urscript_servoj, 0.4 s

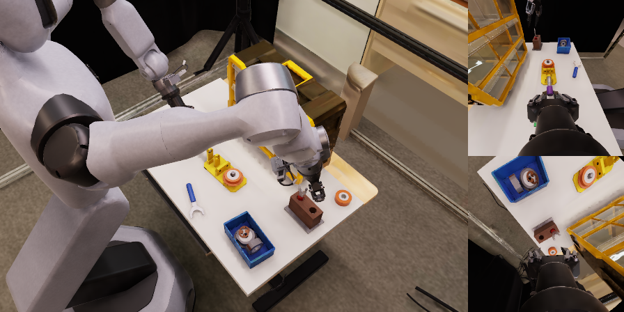R joints -121 -53 43 94 -6 5 -22, 541 -350 144, 35 -2 -94, 46 87 16, 71. L joints 145 53 -51 -90 -69 -24 15, 406 100 60, 6 -70 -71, -100 -9 0, 22. Camera -55 -728 1128, 38 50 -78, 79 -61 0
servoj([-2.1156, -0.9336, 0.7587, 1.6367, -0.0963, 0.0799, -0.3811]) # right
rq_move(53) # right
servoj([2.5381, 0.9335, -0.8909, -1.5743, -1.2065, -0.4239, 0.2580]) # left
rq_move(194) # left

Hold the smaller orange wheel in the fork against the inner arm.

servoj([-2.2150, -0.9842, 0.7556, 1.5164, -0.2402, 0.0640, -0.2759]) # right
rq_move(50) # right
rq_move(255) # left
